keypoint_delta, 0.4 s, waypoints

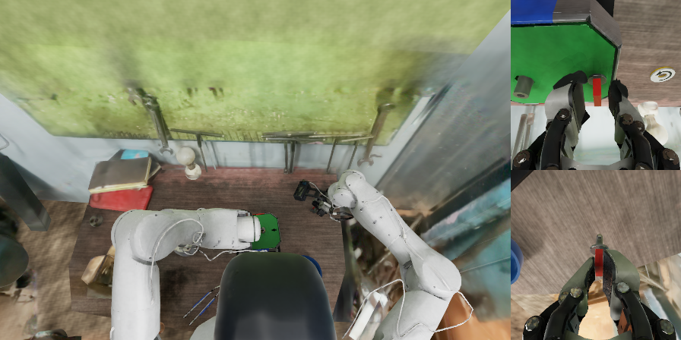R 260 1061 424, -22 97 11, 43 0 90, 8. L -28 1089 335, -3 97 25, -100 -1 -10, 22. Camera 1211, 2 87 49, 100 -2 0

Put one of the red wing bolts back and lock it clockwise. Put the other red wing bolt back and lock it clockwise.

R500500500503500507497500493 L500470499496500499505500500
